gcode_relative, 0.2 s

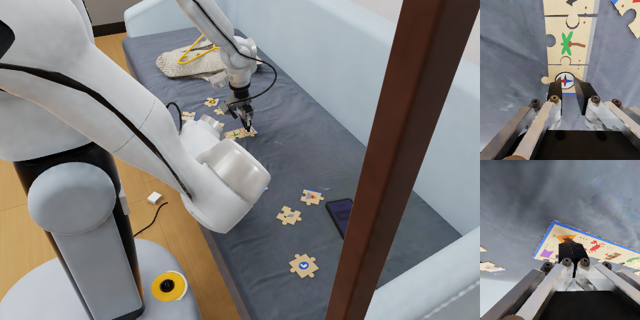R 397 84 11, 42 22 -88, -47 88 0, 0. L 546 350 14, 14 0 -99, -3 100 0, 18. Camera 81 -682 823, 30 70 -64, 92 -40 -1

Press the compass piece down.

T2 G91 G1 X0.4 Y0.3 Z0.6 A0.0 B0.0 C0.0 S18.4
